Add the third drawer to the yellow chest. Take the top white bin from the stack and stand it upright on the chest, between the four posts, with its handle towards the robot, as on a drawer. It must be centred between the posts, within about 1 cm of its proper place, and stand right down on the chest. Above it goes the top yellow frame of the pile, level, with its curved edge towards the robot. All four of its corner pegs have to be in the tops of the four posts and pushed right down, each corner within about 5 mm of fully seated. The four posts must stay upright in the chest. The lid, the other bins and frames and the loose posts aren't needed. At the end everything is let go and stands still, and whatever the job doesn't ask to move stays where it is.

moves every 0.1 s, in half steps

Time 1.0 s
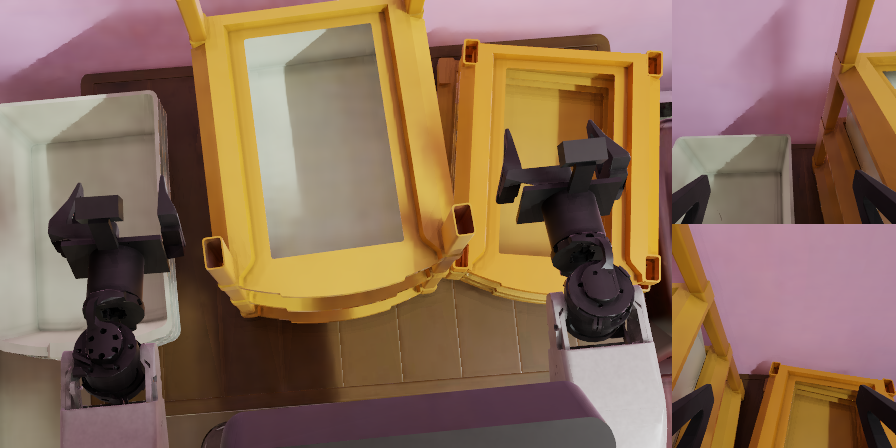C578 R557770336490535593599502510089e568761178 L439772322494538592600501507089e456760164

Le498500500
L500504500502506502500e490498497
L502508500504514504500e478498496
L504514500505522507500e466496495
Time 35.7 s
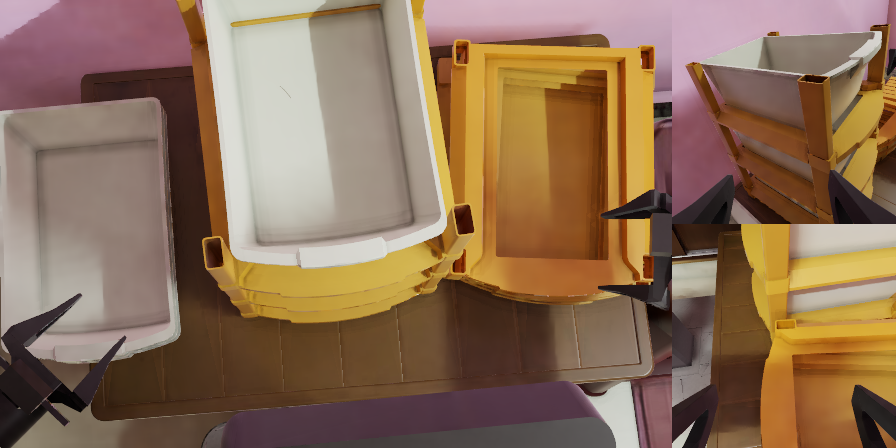C578 R577799306417556507508500600084e643732202 L439752282567513573571518432059e458751149

R504576504
R500576504498496500500
R497566508
R499542508
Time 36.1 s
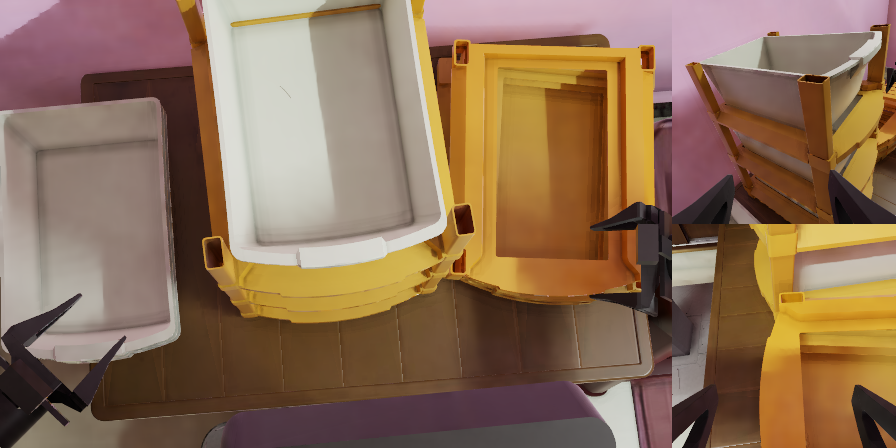C578 R578814305417556504506502600084e639738206 L439752282567513573571518432059e458751149

R497532506
R496534504
R498534504500498500500
R496530500
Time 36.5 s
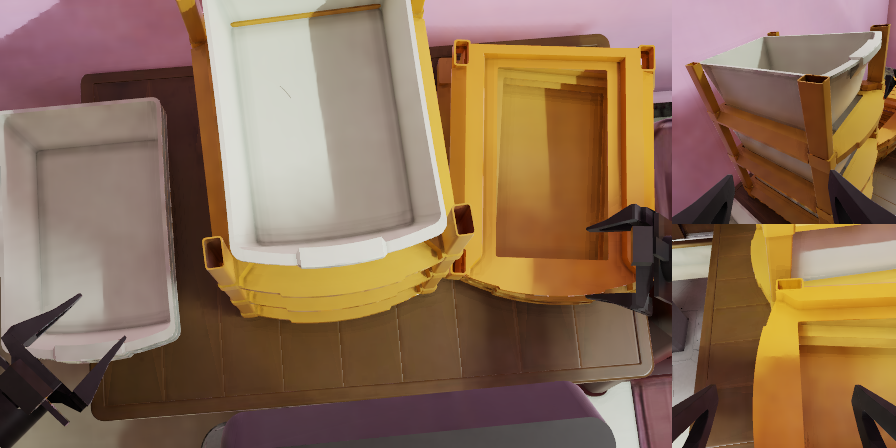C578 R578819306417556504506502600084e636740207 L439752282567513573571518432059e458751149

R496522502
R496518502
R496516502
R496516500
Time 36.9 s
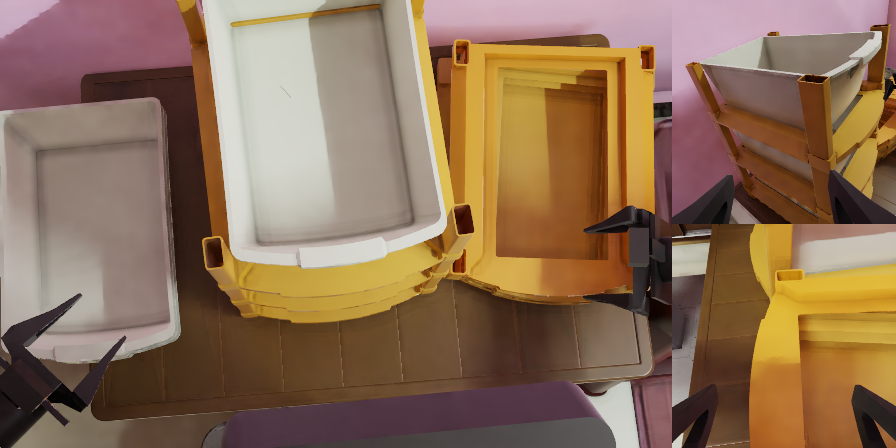C578 R578823306417556504506502600084e634742208 L439752282567513573571518432059e458751149

R496516500500498500500
R494516499
R494510499
R496502500
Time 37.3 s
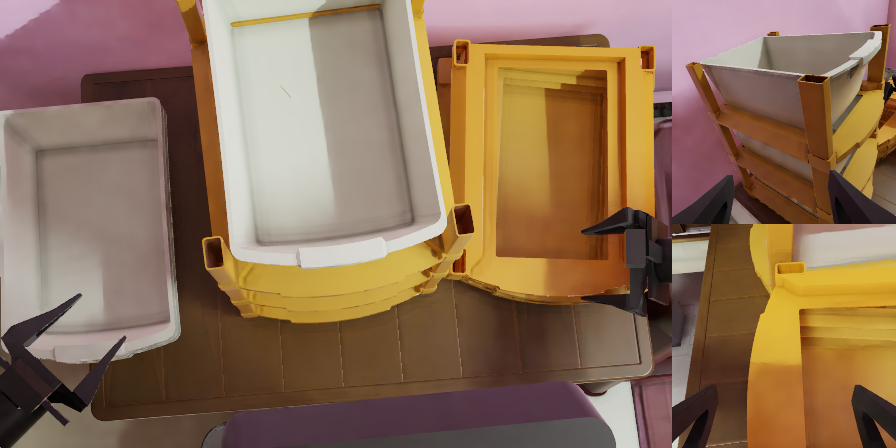C578 R578826306417556503505502600084e633743209 L439752282567513573571518432059e458751149

hold
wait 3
R484520497504498500494
R472536495506498501494
R470534495
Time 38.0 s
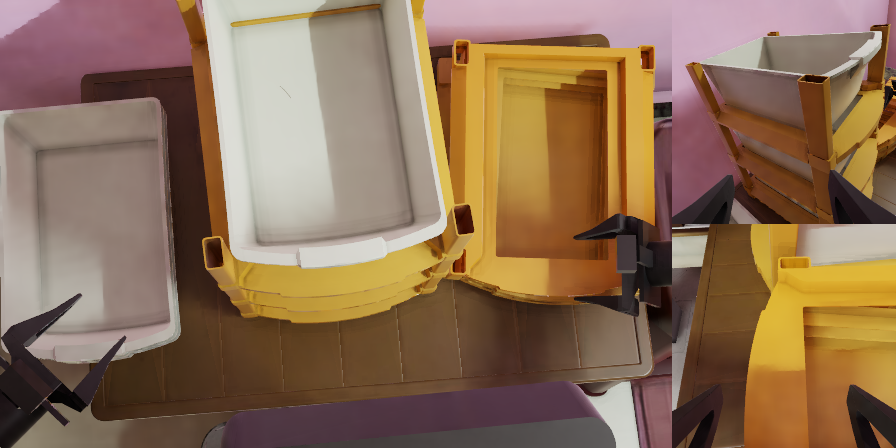C578 R575830305417556503503500600078e631745210 L439752282567513573571518432059e458751149

R474526496502500502494
R484522500504500502494
R489522505
R491518505
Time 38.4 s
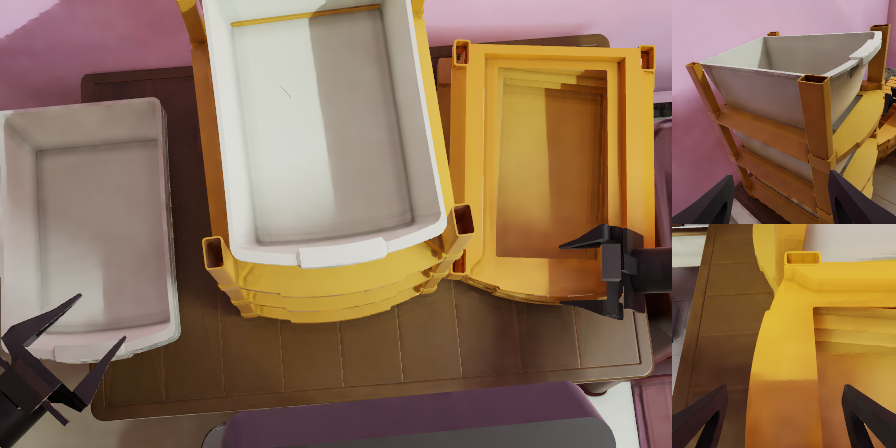C578 R573834304417555503503499600071e628748210 L439752282567513573571518432059e458751149

R490516503502502500494
R490514501504500500494
R494516499
R496516502
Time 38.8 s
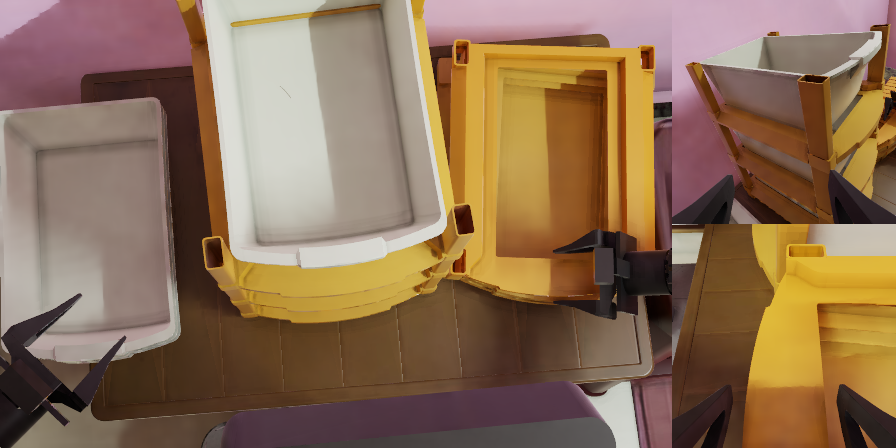C578 R571837304417555504503497600065e626749210 L439752282567513573571518432059e458751149

R496512504
R496506504500502500460
R498502504500500500460
R500502502500500500460
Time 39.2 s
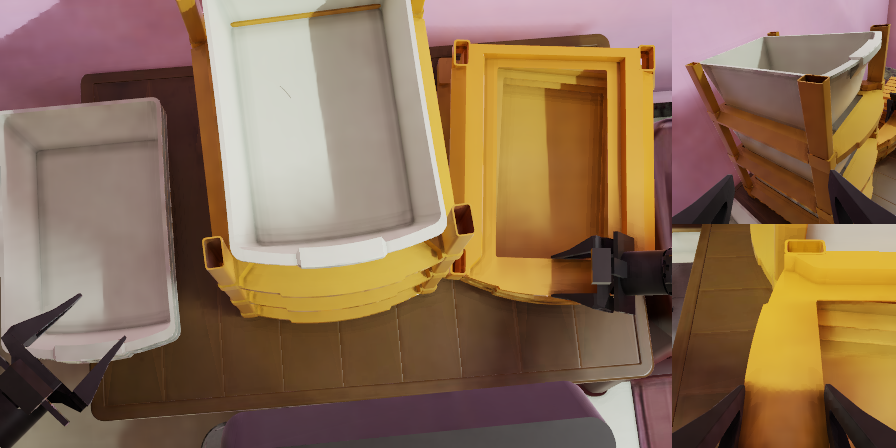C578 R571838304417555504503497600049e625750211 L439752282567513573571518432059e458751149

R500502502500500500460
R500502500500502500460
R500502500500502500460
hold
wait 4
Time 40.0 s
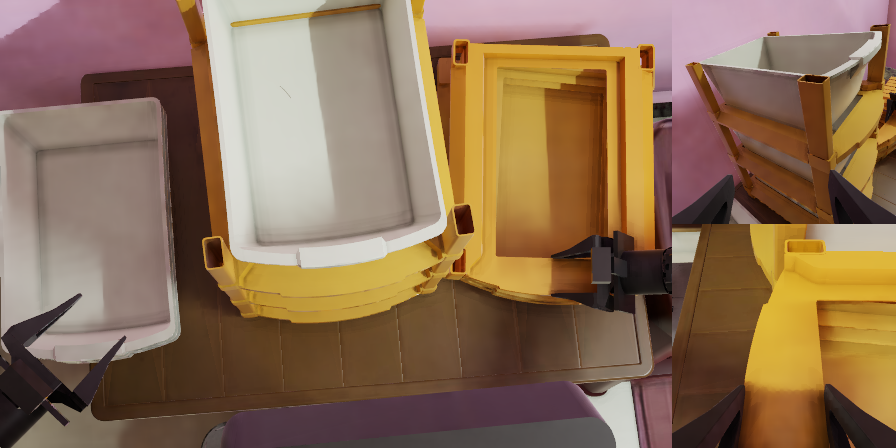C578 R571838304417555504503497600049e625750211 L439752282567513573571518432059e458751149

R498500502502500500514
R498500502500500500509
R500500502500500500508
hold
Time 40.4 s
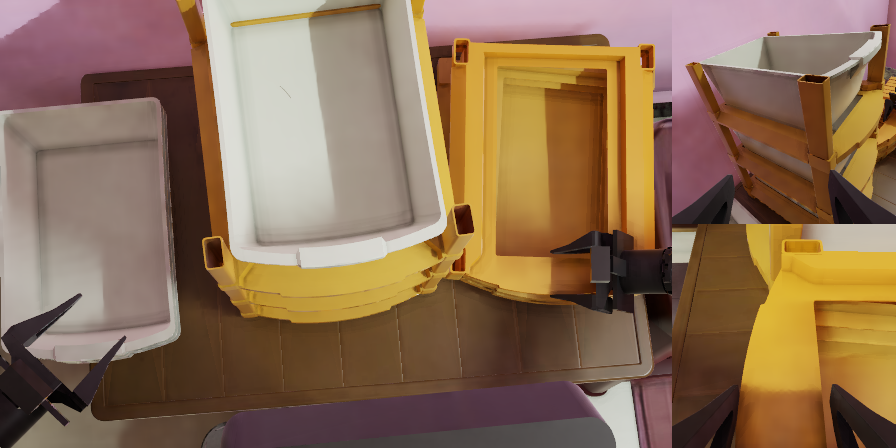C578 R571839305417555505504496600056e625750211 L439752282567513573571518432059e458751149

R500500496
R500500496
R500502496
R498506498
R496508498
R496508498
R498504498500498500460
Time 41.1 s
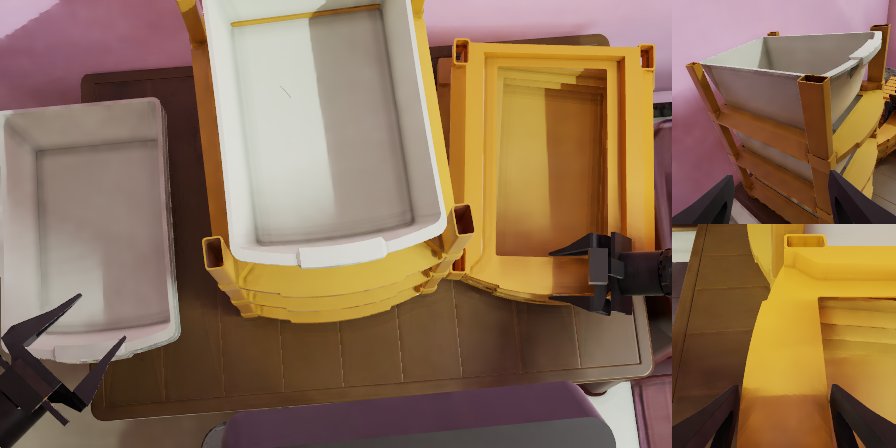C578 R570840304417555505504497600053e624751211 L439752282567513573571518432059e458751149

R500502500500500500460
R500500500500500500460
R500500500500498500460
R500500498500498500460
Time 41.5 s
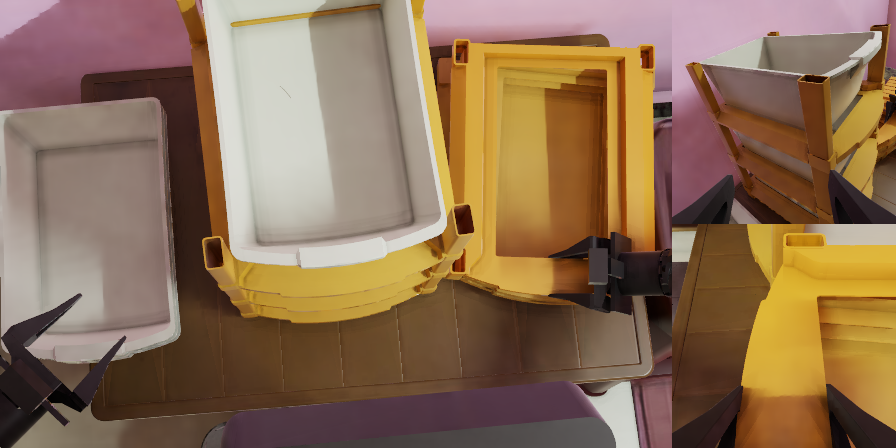C578 R570840304417555505504497600049e625750211 L439752282567513573571518432059e458751149

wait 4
R504476500
R508454501
R512432505
R520426506
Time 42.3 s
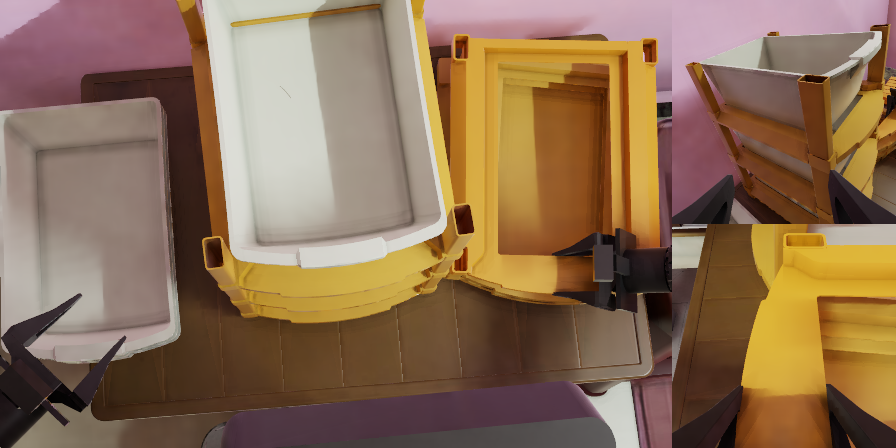C578 R571832304417555504503497600049e628748209 L439752282567513573571518432059e458751149

R516454503
R506482501
hold
R496498498
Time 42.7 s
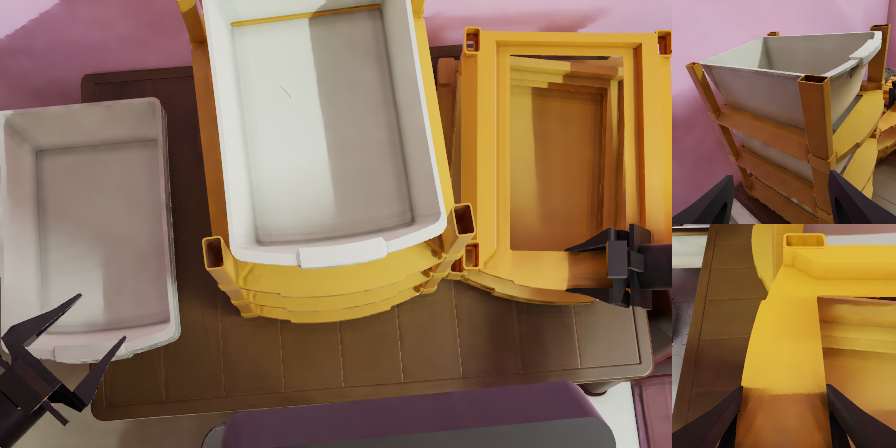C578 R573829304417556504503497600049e631745208 L439752282567513573571518432059e458751149

R498496502
R498494502
R498494502
R498494502
R498494504
R498494504
R498496504
R498496502
R500496502
R508450503500498500490
R516406503498494502490
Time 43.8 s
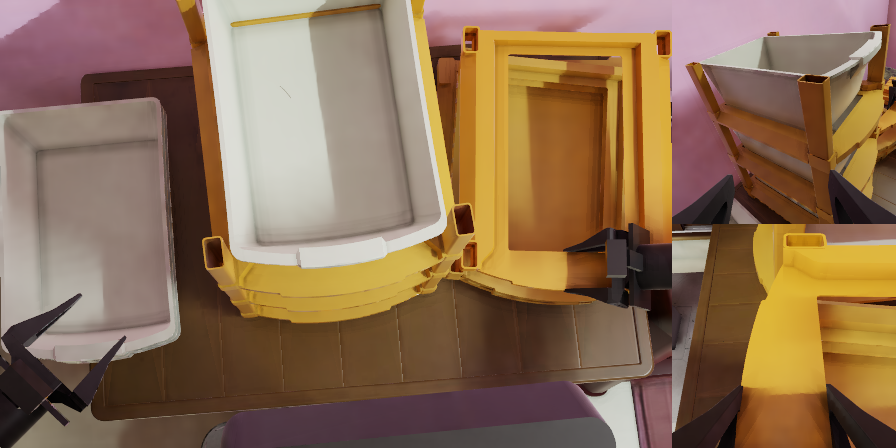C578 R572824304416555503502498600049e633744207 L439752282567513573571518432059e458751149

R522376504500490502490
R531382507498492498490
R526382504498492498490
R520386496498490500490
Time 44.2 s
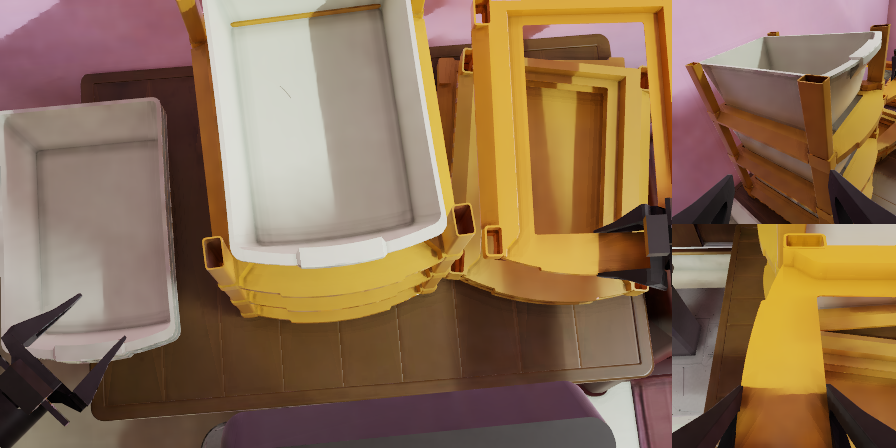C578 R577802306416555499498499600049e642734207 L439752282567513573571518432059e458751149

R516386496498490500490
R513388493498492500490
R503386494498492500490
R496386496498494500490
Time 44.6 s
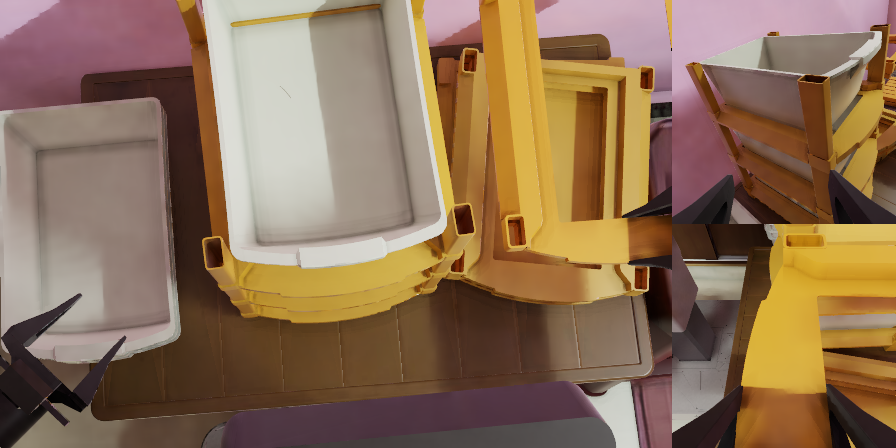C578 R579777306416554494493500600049e651722207 L439752282567513573571518432059e458751149

R490388495498494500490
R486386497500494500490
R482390494
R478390494500496500490
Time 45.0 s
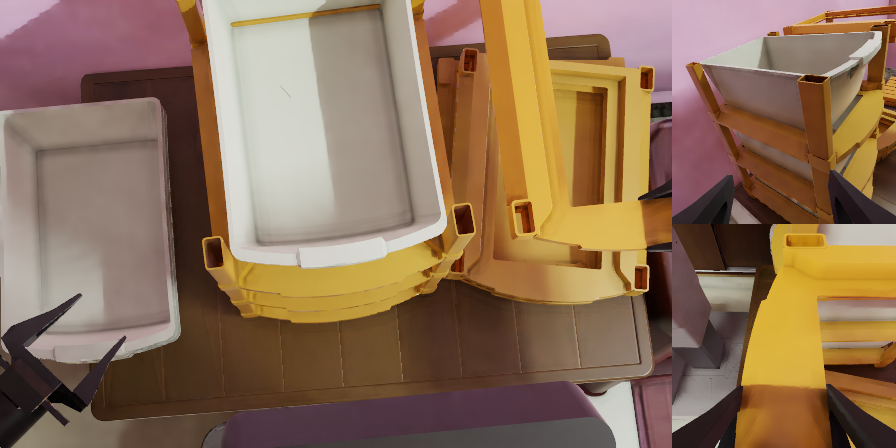C578 R577754306417555492491500600049e656715208 L439752282567513573571518432059e458751149

R463402492
R449416491500496500490
R437438490
R434450496
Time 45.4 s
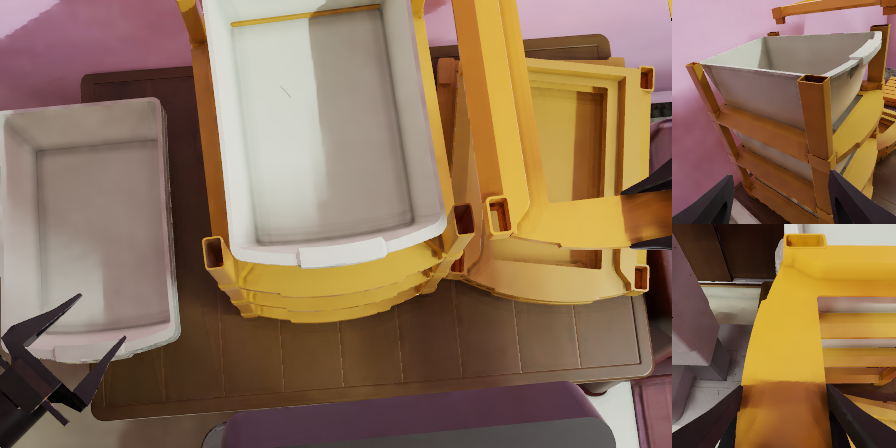C578 R567740304417555490489501599049e657713211 L439752282567513573571518432059e458751149

R438460498
R434468496
R430472497
R428472497
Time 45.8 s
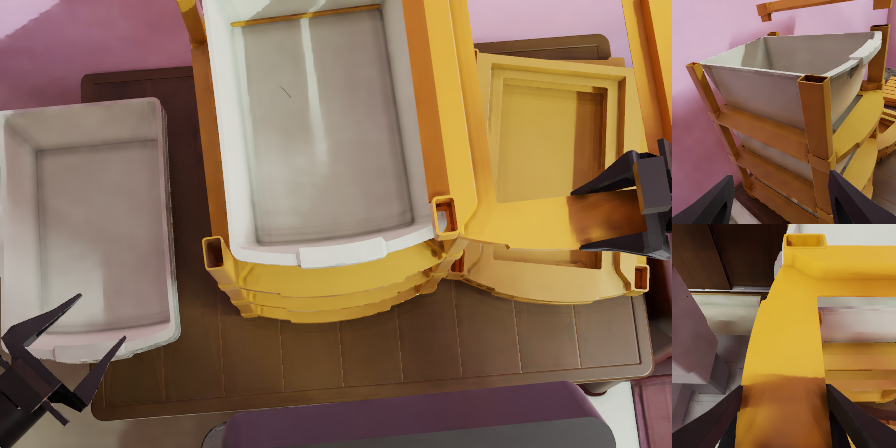C578 R554736302417554490489502599049e658712217 L439752282567513573571518432059e458751149

R428474497
R432476502
R455480504
R456482502e487522531
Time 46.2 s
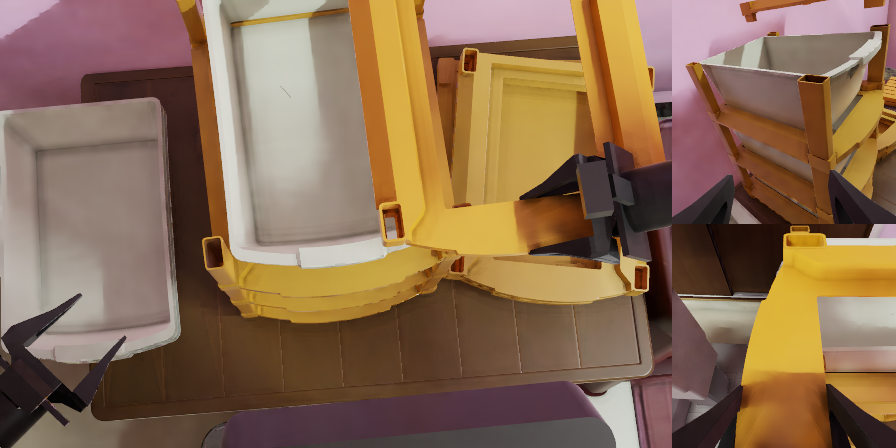C578 R542733302417555489488502599049e657713225 L439752282567513573571518432059e458751149

R447488503
R456490500
R449488503506498503490
R443494505506500501490
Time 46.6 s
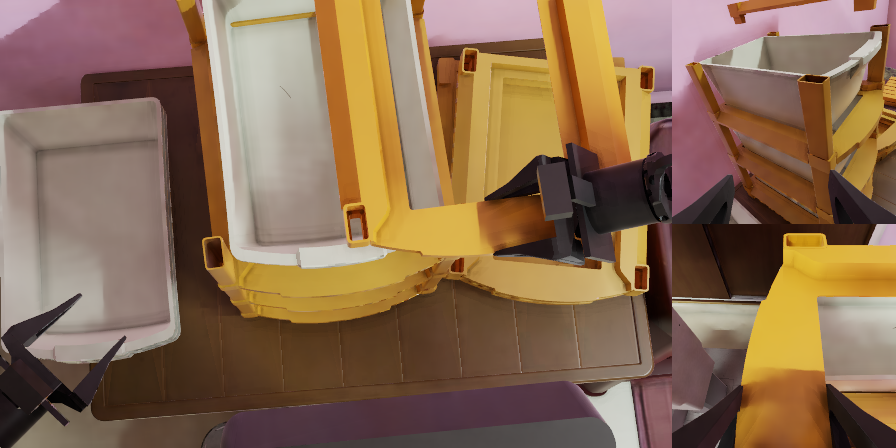C578 R533734301417555489488502599049e654719231 L439752282567513573571518432059e458751149

R428494499
R420486498506500503490
R427486503506500503490
R427488503506500503490
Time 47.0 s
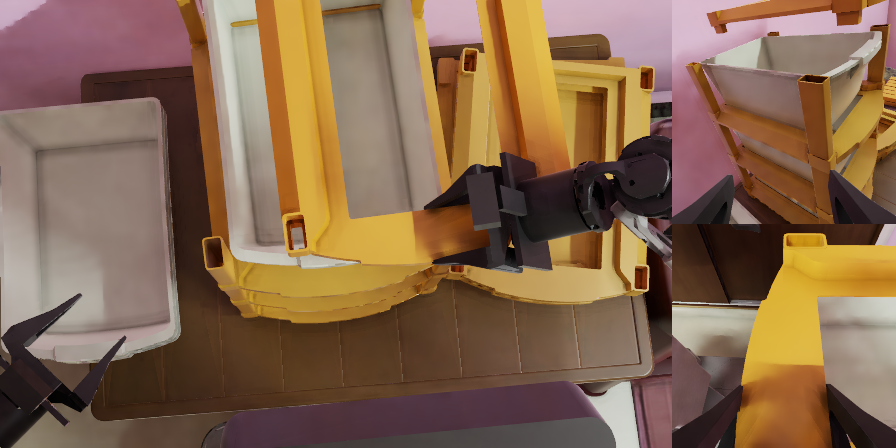C578 R519735299418555489488501599049e645730238 L439752282567513573571518432059e458751149

R426492501
R434492500
R442496499
R451502503
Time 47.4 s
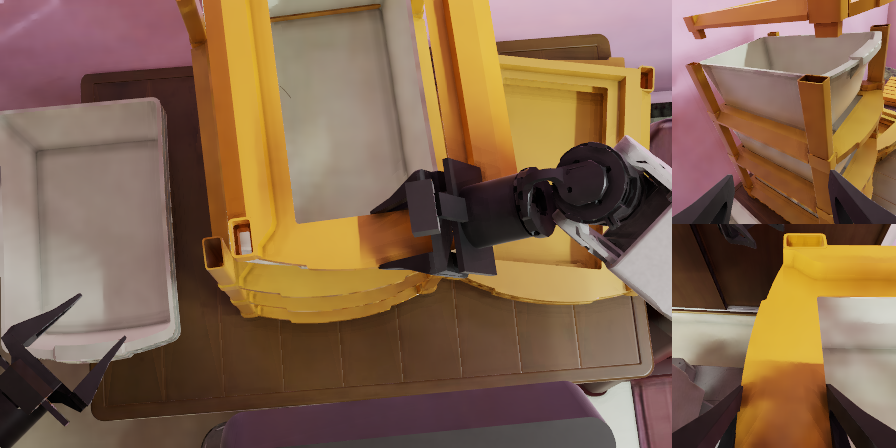C578 R507735298417555489487500599049e636738244 L439752282567513573571518432059e458751149

R459506504
R470504503
R480508504e493502511
R486510505e501496508
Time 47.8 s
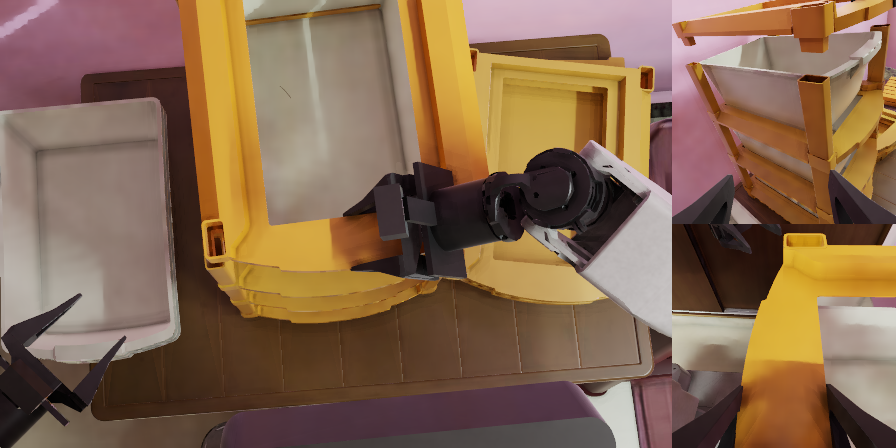C578 R501737298417555490488500599049e632741246 L439752282567513573571518432059e458751149

R490512503
R494510503
R492510503
R492510503
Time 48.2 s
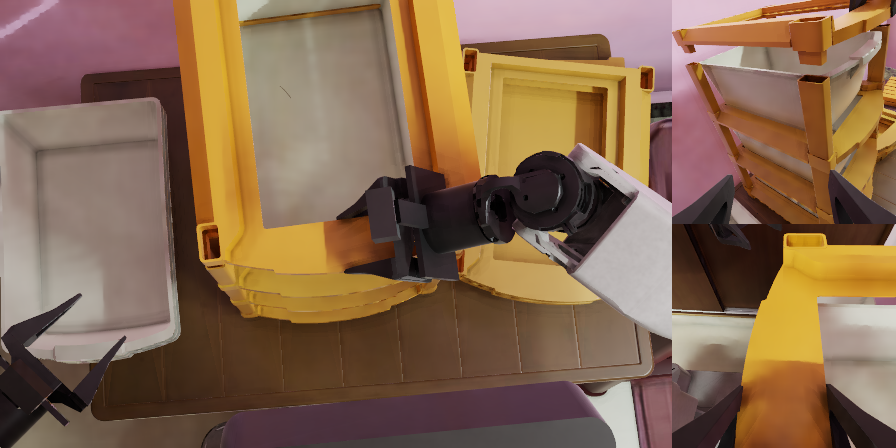C578 R500740298417555490488500599049e632741247 L439752282567513573571518432059e458751149

R490510503
R494504503
R497500506e506494505
R499496506e508492505
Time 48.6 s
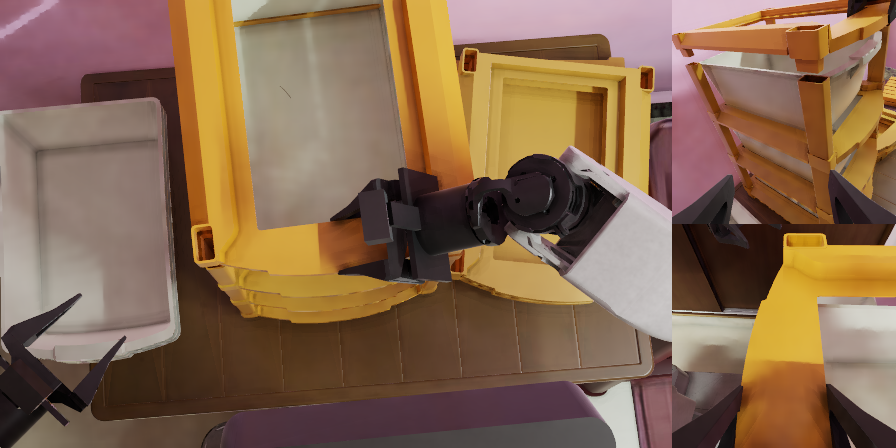C578 R498741298417555490488500599049e631742247 L439752282567513573571518432059e458751149

R500496504
hold
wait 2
R504500498502500500490
R509500495
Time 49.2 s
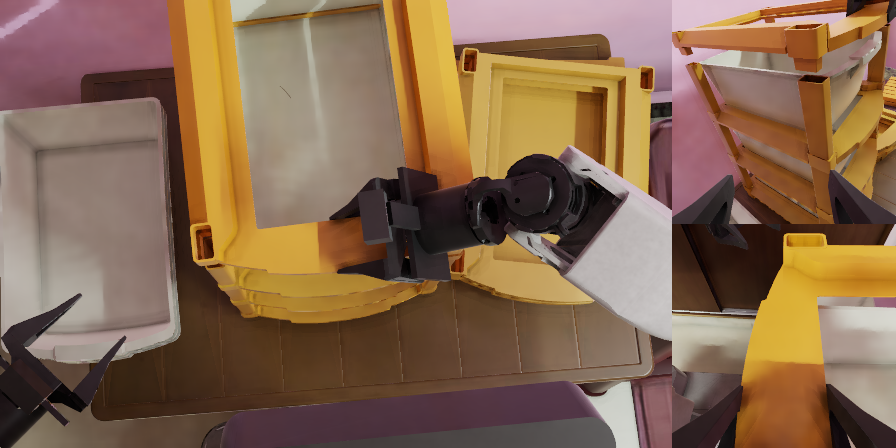C578 R498741298417555490488499599049e631741247 L439752282567513573571518432059e458751149

R509508495
R504512498
R500512500
R500508502
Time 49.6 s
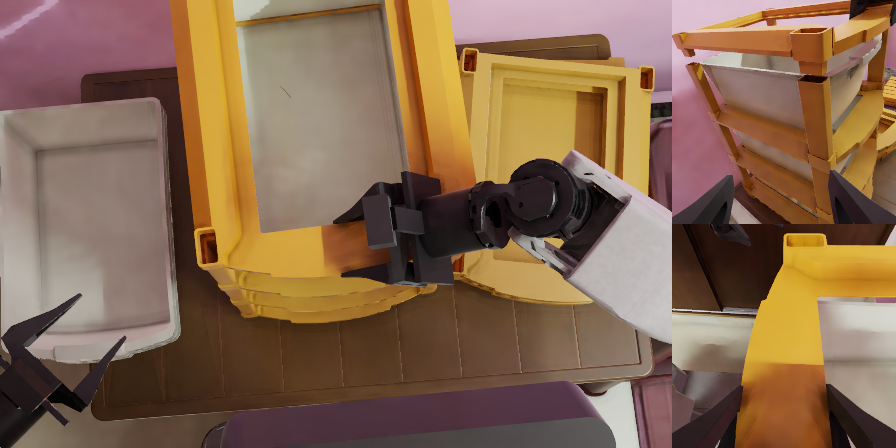C578 R499742297417555490487499599049e632741246 L439752282567513573571518432059e458751149

R500508502e508492501
R500508502e510490501
R504508502
R504502504
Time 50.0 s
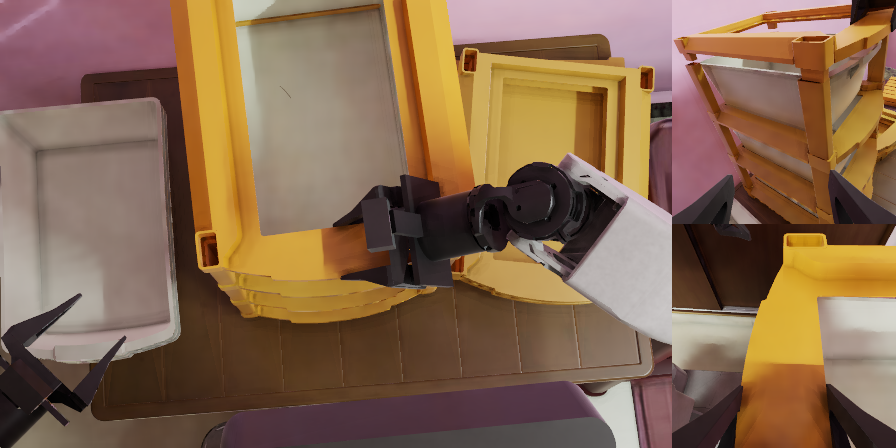C578 R499744297417555490487499599049e633740246 L439752282567513573571518432059e458751149

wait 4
R500502504
R500504502
R500504502
R500504500
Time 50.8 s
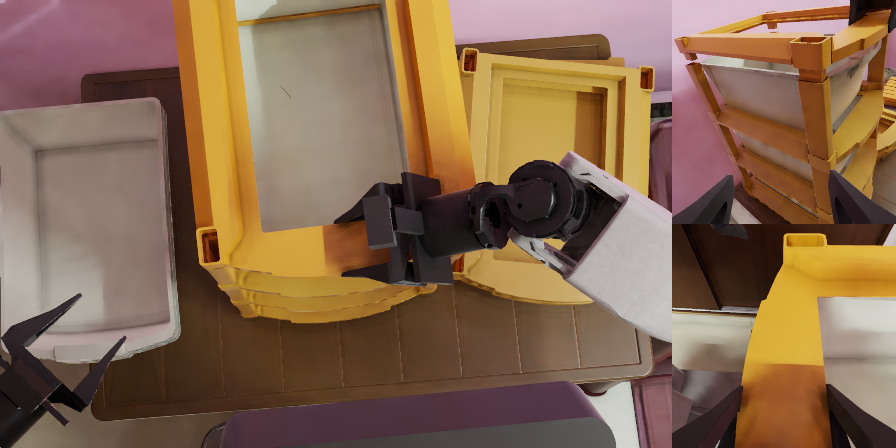C578 R499745298417555491488498599049e633740246 L439752282567513573571518432059e458751149

R500506498
R500506498
R498506496
R498506498
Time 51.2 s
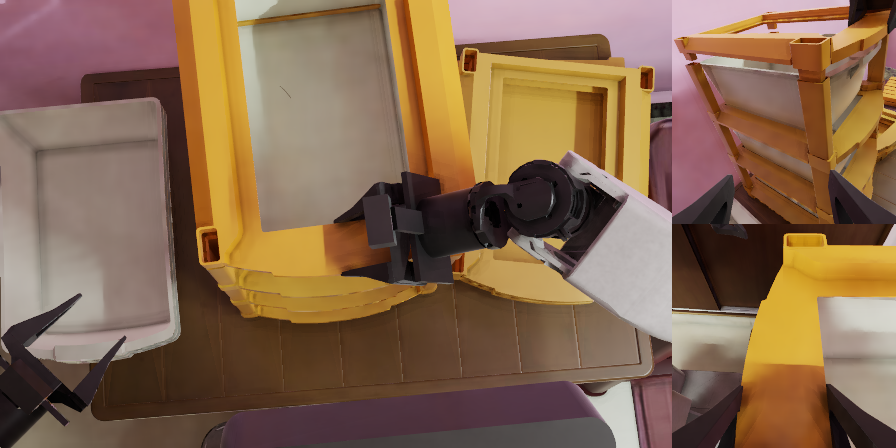C578 R499745298417555491488498599049e633740246 L439752282567513573571518432059e458751149

R500506498e508492503
R500506498e508492503
R502506498
hold
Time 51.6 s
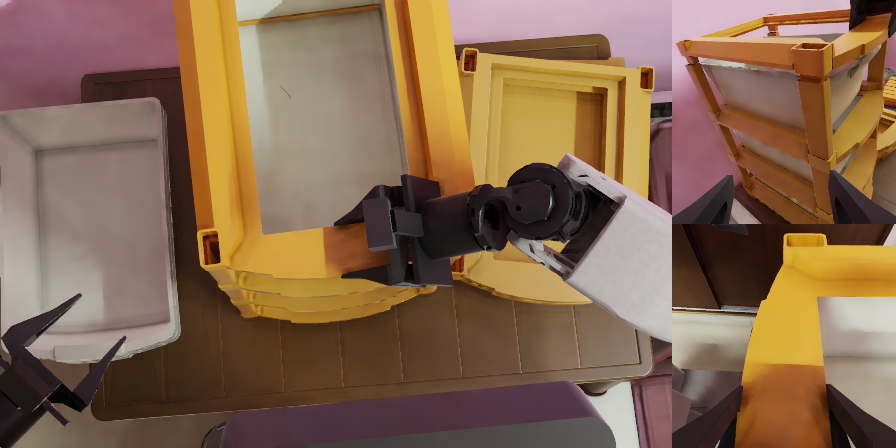C578 R499746298417555491488499599049e634739246 L439752282567513573571518432059e458751149

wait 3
R498504500
R496504500
R496504500
R498504500
R498506500
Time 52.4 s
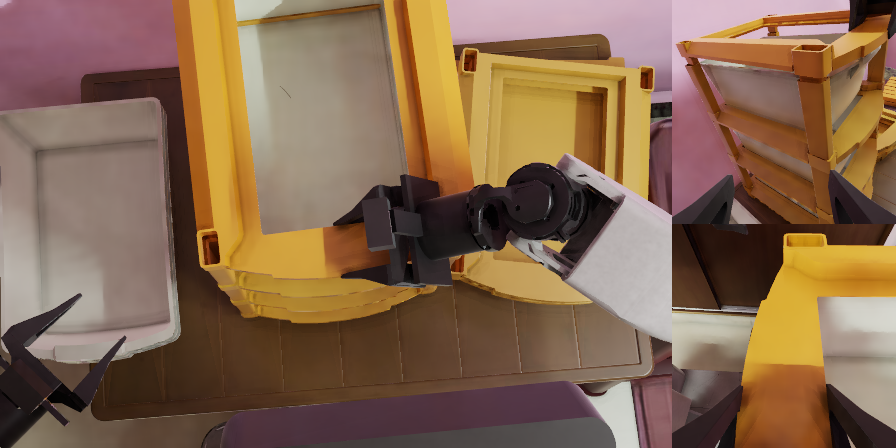C578 R499746298417555490488498599049e634739246 L439752282567513573571518432059e458751149

R500506498
R500506498
R500506498
R500506500
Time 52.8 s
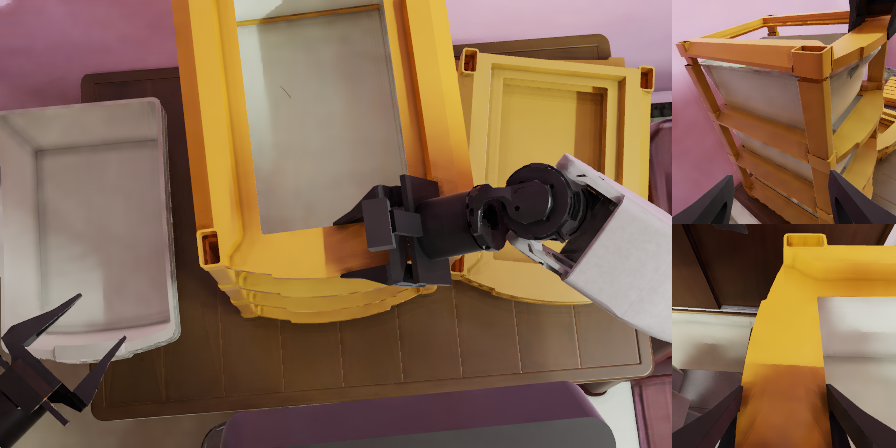C578 R499747298417555491487498599049e634739246 L439752282567513573571518432059e458751149

R500506500
R498504500
hold
R500504498498500500490
R500504498496500500490e503494506
R500504498e503494506
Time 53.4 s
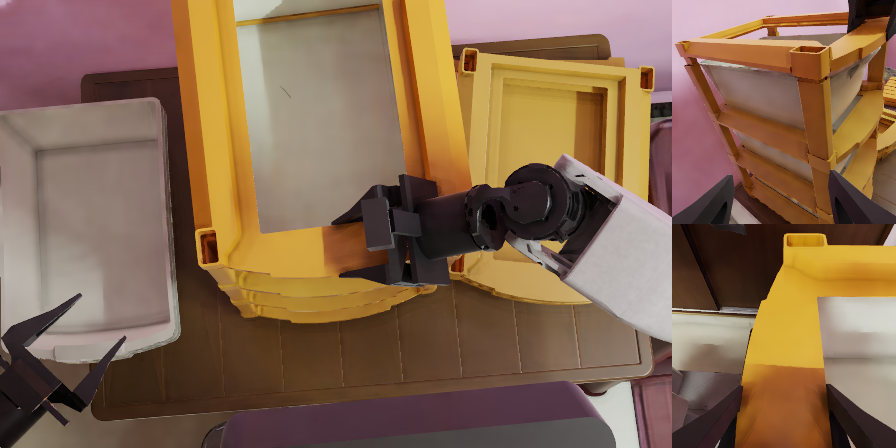C578 R498747298416554491488498599049e634739247 L439752282567513573571518432059e458751149

hold
R504504500
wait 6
R500488498
R500474500504500500490
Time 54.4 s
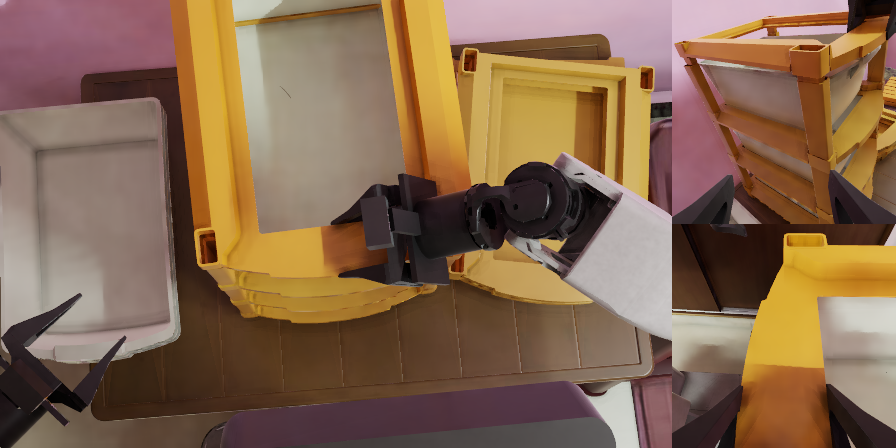C578 R499746298417554490488499599049e635738247 L439752282567513573571518432059e458751149

R500480498
R498488500
R496494500
R496498500
R496498500
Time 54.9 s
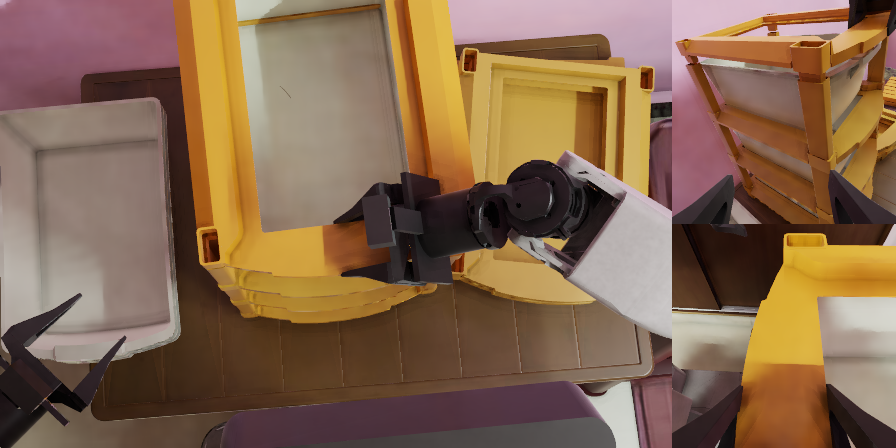C578 R499746298417555490488499599049e635738248 L439752282567513573571518432059e458751149

R496496500
R496494500
R496494500
R496494498
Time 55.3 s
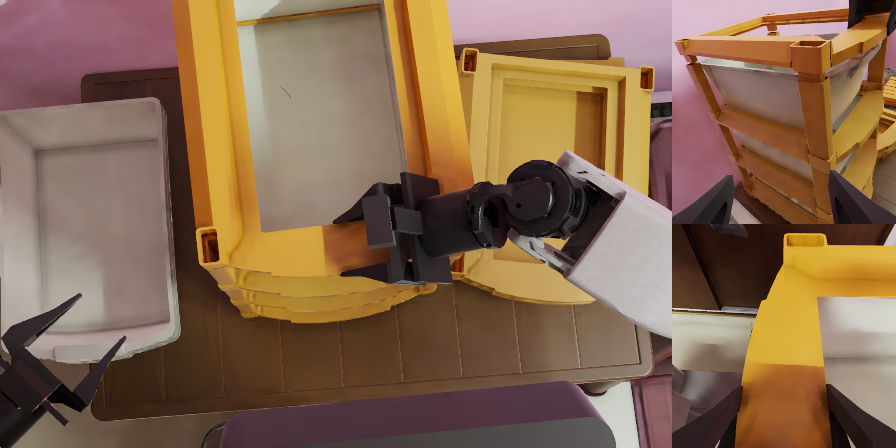C578 R499745298417554490487498599049e635738248 L439752282567513573571518432059e458751149

R498496500
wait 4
R500502502
R502504500
R502504500
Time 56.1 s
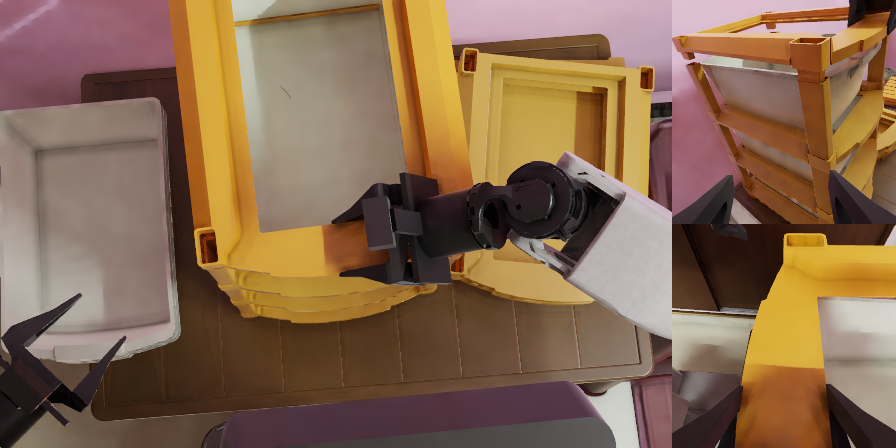C578 R499745298416554491487497599049e635738248 L439752282567513573571518432059e458751149

R502506500
R502506502
R502506502
R502506502
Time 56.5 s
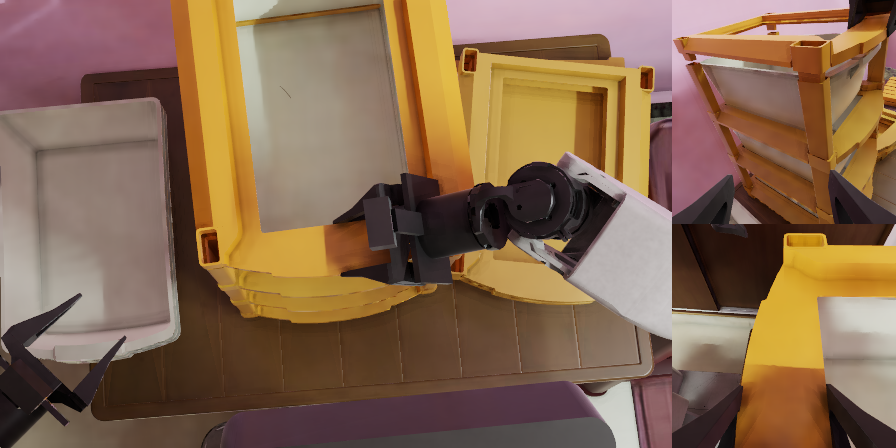C578 R499746298416554491487497599049e635738247 L439752282567513573571518432059e458751149

R502504500
R500506500
R500506500
R500506500e505494507
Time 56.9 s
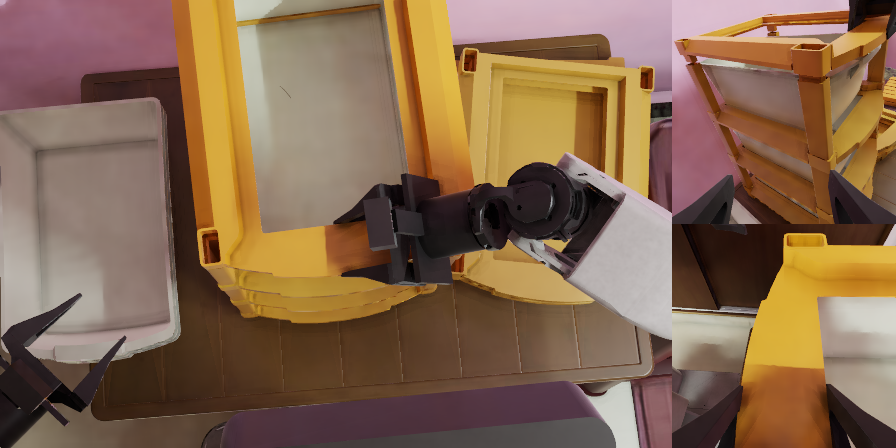C578 R499747298416554491488497599049e635738247 L439752282567513573571518432059e458751149

R500504500e505494507
R502506498
hold
R500500502
R500500502498500500490
hold
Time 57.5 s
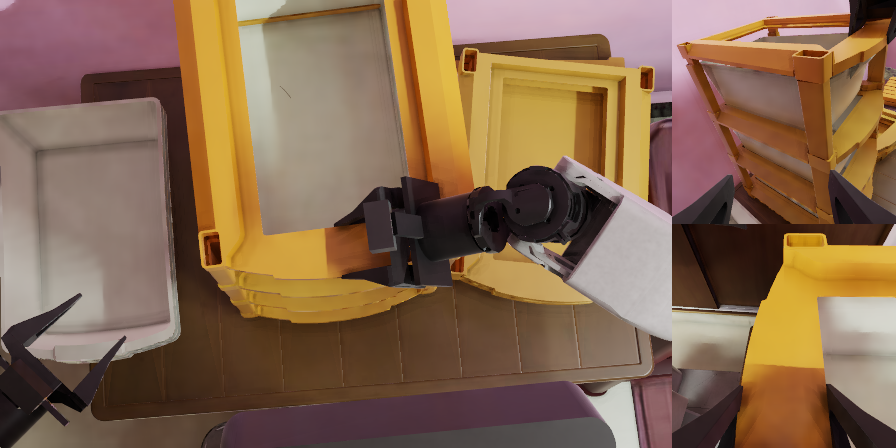C578 R499748298417554491488498599049e636737247 L439752282567513573571518432059e458751149

R500498502496500500490
hold
hold
hold
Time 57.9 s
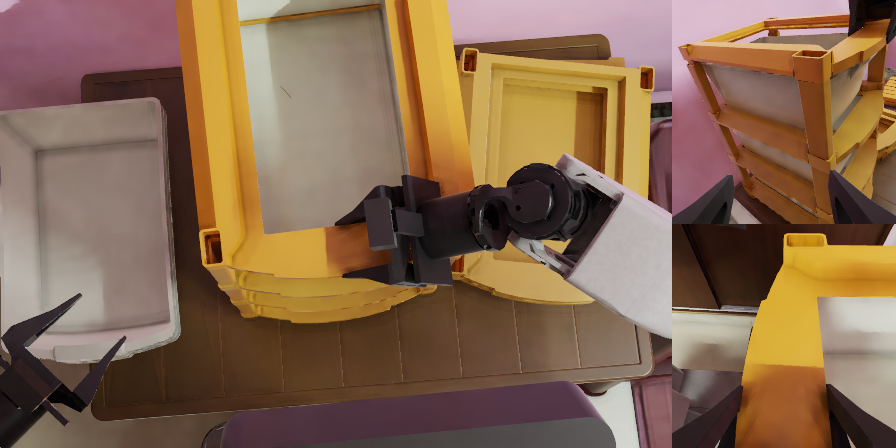C578 R499748298417554490488499599049e636737247 L439752282567513573571518432059e458751149

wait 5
R498502500496500500490
R496504498492498499490
R494502497
R496502500
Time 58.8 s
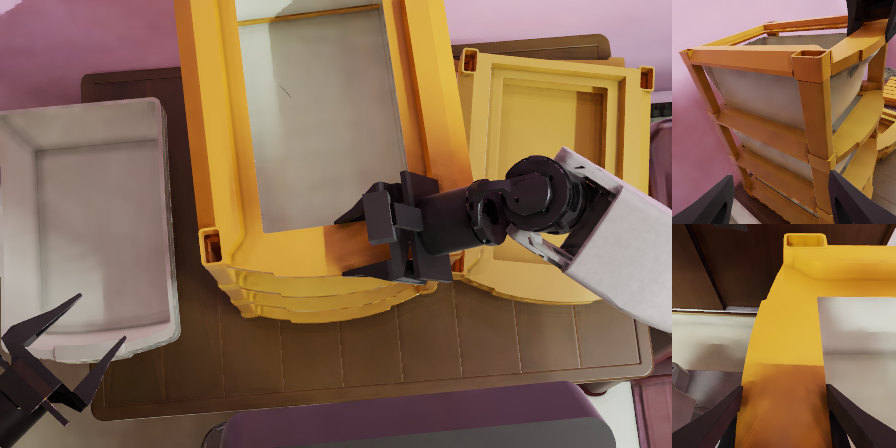C578 R499748298417554488487502599049e635737248 L439752282567513573571518432059e458751149

R498502496
R498502496
R498502496
R498504496
R498504496
R498502496
R498502496
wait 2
R498500498500500500524
R498500498500500500524
